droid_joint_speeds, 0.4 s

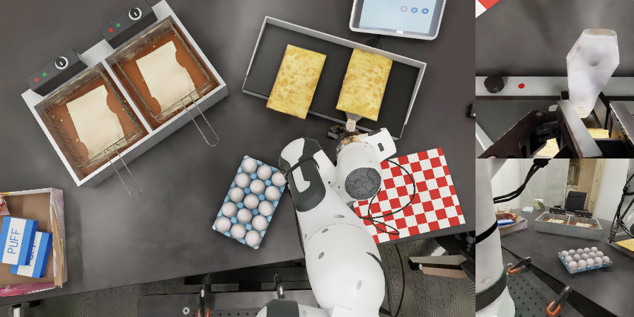R joints -22 41 5 -113 33 186 -35, 662 -273 75, 49 -17 -85, 32 95 0, 32. Camera 451 -1 1072, 13 5 -99, 1 -100 -5

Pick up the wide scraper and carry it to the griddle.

[-0.25, 0.14, 0.28, 0.01, -0.09, 0.26, -0.08, 1.00]
